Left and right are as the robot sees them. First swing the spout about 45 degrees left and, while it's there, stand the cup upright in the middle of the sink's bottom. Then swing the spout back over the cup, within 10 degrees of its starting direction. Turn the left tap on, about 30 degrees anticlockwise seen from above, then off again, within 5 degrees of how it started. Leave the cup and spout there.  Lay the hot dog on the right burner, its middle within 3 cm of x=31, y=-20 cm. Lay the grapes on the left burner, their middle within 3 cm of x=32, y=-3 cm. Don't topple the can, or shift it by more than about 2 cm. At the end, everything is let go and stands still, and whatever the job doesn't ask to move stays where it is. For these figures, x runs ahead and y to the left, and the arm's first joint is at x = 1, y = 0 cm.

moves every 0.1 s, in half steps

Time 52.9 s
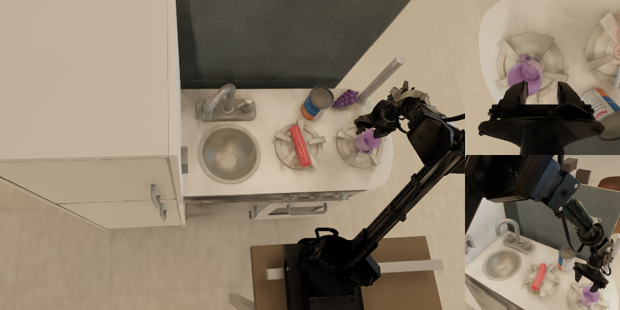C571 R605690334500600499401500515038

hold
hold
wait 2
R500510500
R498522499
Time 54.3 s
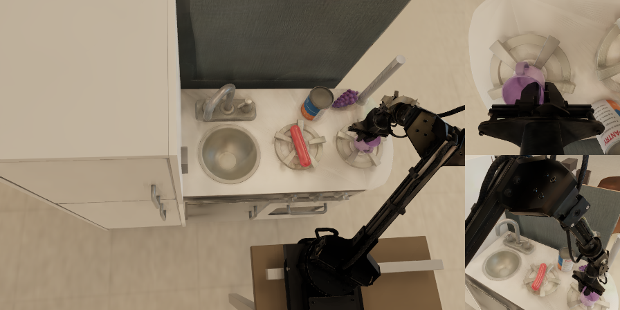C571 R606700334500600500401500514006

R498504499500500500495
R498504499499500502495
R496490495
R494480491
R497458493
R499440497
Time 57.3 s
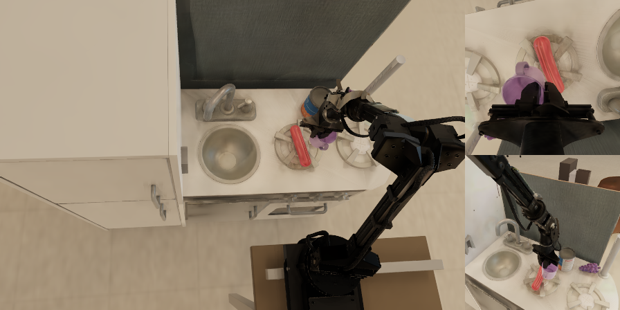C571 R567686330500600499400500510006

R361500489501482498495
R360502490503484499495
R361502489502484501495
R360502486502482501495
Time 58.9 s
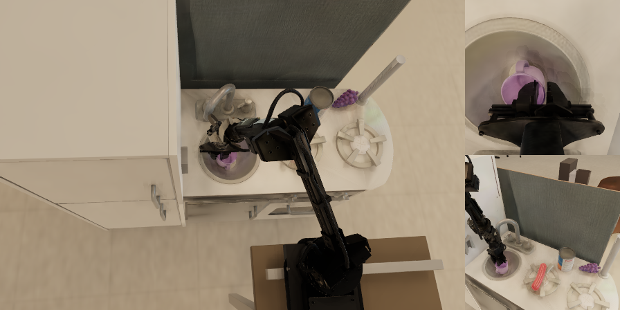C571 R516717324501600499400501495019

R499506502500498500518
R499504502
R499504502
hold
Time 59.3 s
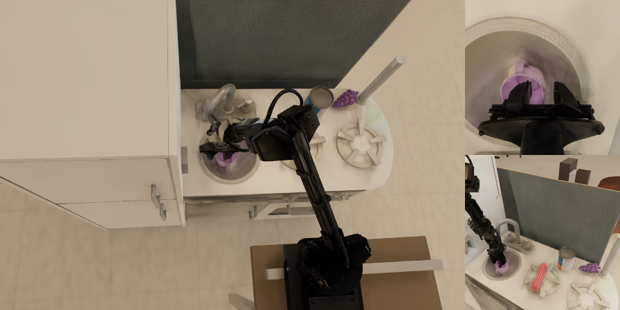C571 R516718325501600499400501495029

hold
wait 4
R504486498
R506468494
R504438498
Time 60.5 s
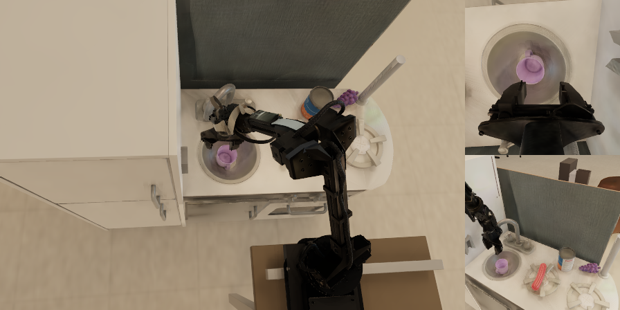C571 R516693324500600499400500503044

R483364527503538502500
R471398539503552502500
R465424549504564500500
R473456554503562499500
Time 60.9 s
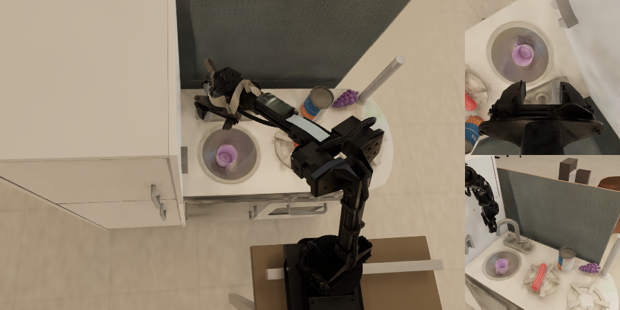C571 R510673332499600500410499543044

R481478557503556499500
R502512553499538497500
R519532549499520497500
R527536536499512497500
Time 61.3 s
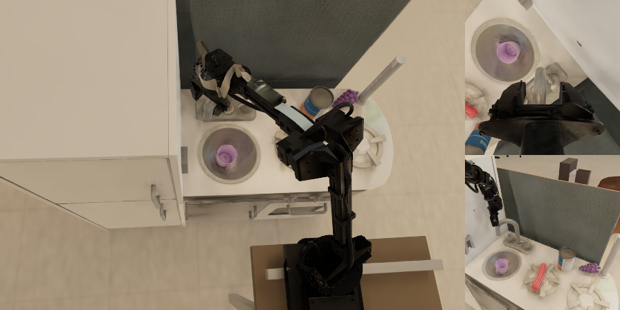C571 R507675340499600500421499562044

R528528527499508497500
R519512514499504497470
R512504507501502498470
R510500506501502498482
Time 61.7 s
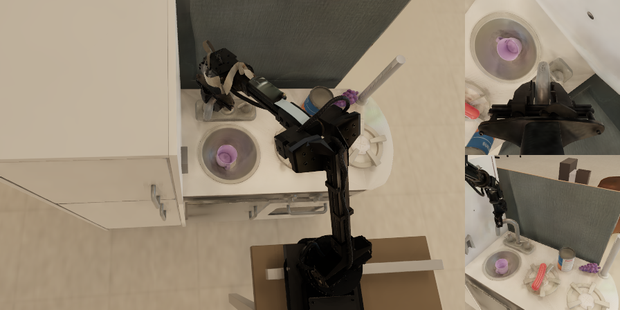C571 R509678342500600499423501564020

R508500505501500498495
R508500505500500500495
R508500505500502500495
R514498500501488498505
R519496493501476498500
R522496490502460501500
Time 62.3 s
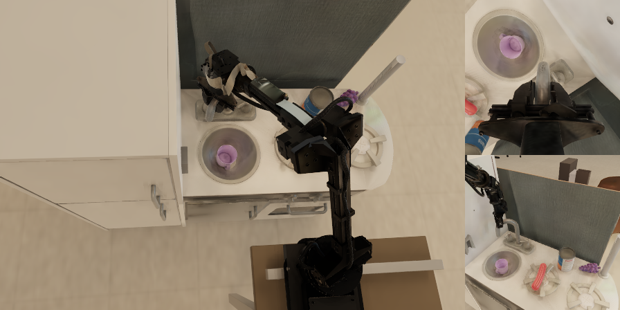C571 R511678341500600499416501555020

R525496490502454501500
R527496491502452501500
R528496494502452501500
R528498496502452501500
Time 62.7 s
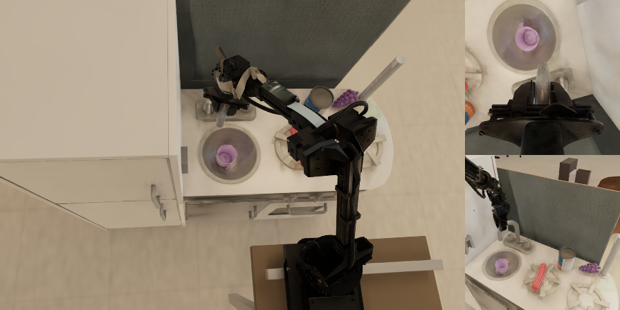C571 R516678338501600498402501522020

R527498498502454501500
R523498500502462501500
R518498502502468501500
R510498504502482501514
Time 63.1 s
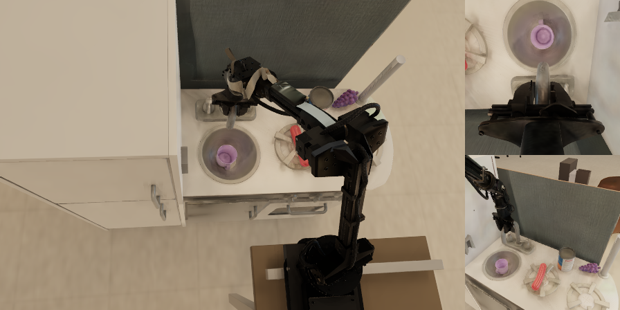C571 R521678338500600498400500496021

R505498503502494501513
R502498501500498500508
hold
hold
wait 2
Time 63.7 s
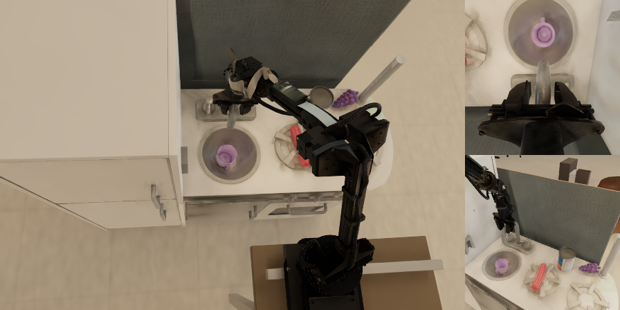C571 R521678339500600499400500495031

hold
hold
hold
R499484502500500500519
R499468502500500500519
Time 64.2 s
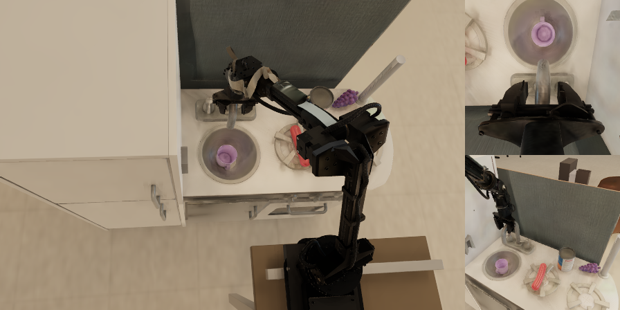C571 R521677339500600499400500494043

R491454504502490501511
R484440507502480501500
R473460516502452501500
R465482525503426502500
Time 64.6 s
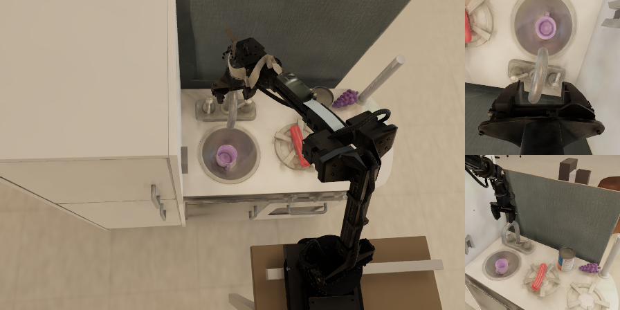C571 R519667343499600501405499469049

R464496527502420501500
R462508523498420499500
R461522521498420499500
R463530522498420499500
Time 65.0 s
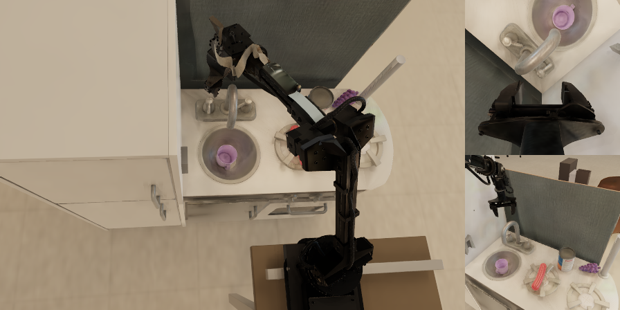C571 R512668349498600502440500420049

R468558518497430498500
R472582515498440499500
R483610501498458499500
R493626489498474499500
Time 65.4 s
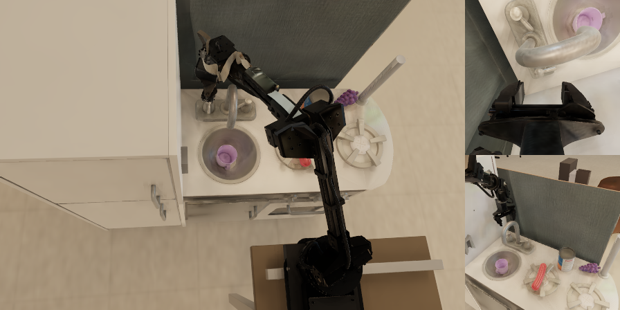C571 R508684352498600502475501403049

R496604488497486498500
R494580491495492497500
R490554496
R490538496
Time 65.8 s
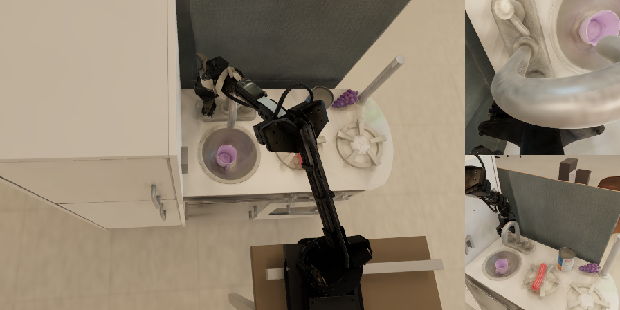C571 R509699351500600499479499402049

R492520495500498500483
R493508496500498500483
R490502496502498501490
R494502499502498501491
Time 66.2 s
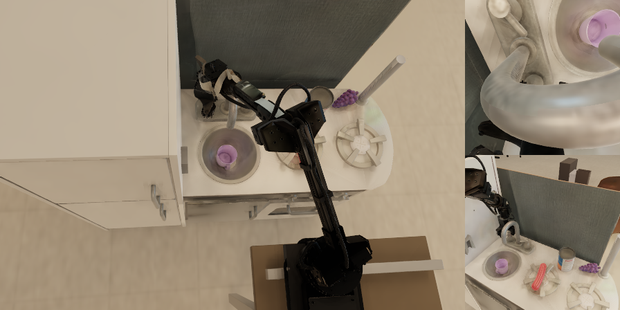C571 R509700351500600498480498402042

R494502499502498501491
R494502499502498501491
R503502499500486500490
R509500501502474501490
R508498503502466501490
R507494507502462501490
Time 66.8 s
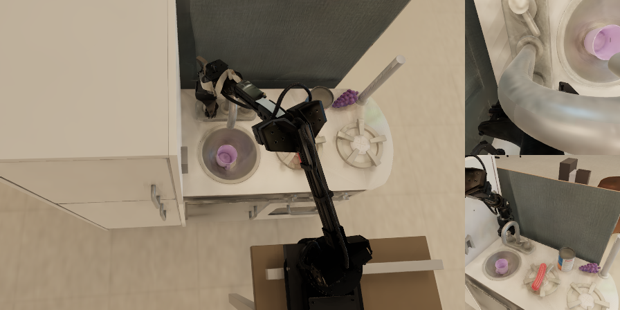C571 R509700351500600499501499400042

R508496505500462500490
R507496504500462500490
R507498504500468500490
R508498503500472500490
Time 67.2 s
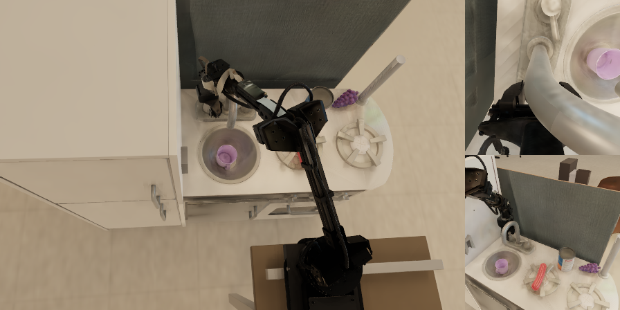C571 R510700351500600499528499404042

R506498501500484500490
R503496502
R503498502
R503498502
R504498500
R504498500
hold
R497500498500514500490
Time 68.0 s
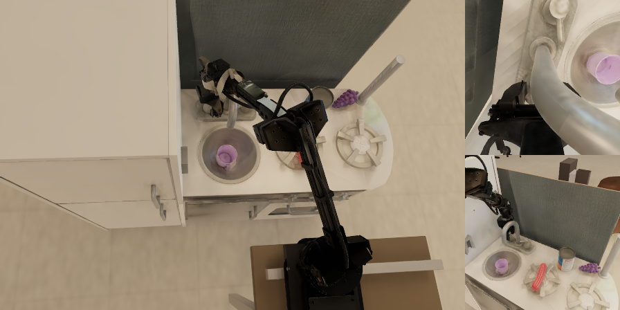C571 R510700351500600499532499405042

R492500495500526500490
R489500495500536500490
R490498496500540500490
R490500496500540500490
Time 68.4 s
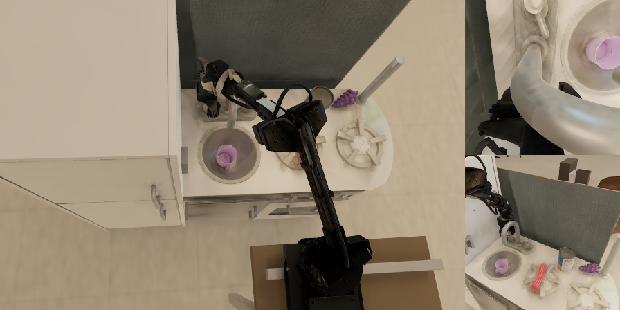C571 R509700351500600499507499400042

R489500495500540500490
R492502495500536500490
R493502496500532500490
R493502496500518500490
